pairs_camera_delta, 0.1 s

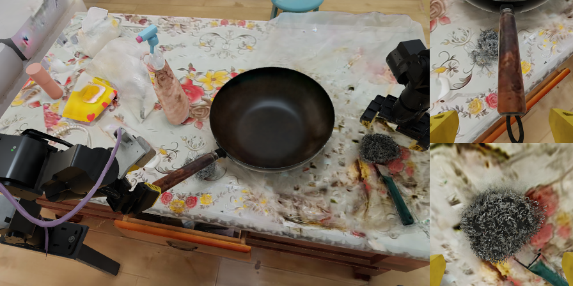R 424 -21 728, 14 48 87, 78 49 -40, 94. L -145 73 624, 57 5 82, 63 61 -48, 73. Camera 724, -10 -53 -84

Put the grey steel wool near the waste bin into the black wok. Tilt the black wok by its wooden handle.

R: position x=-7 y=+0 z=+6 rotation rx=-1.4 ry=+0.2 rz=+1.2 | L: position x=+5 y=+4 z=+2 rotation rx=+1.4 ry=+0.1 rz=-0.8 grip=-1
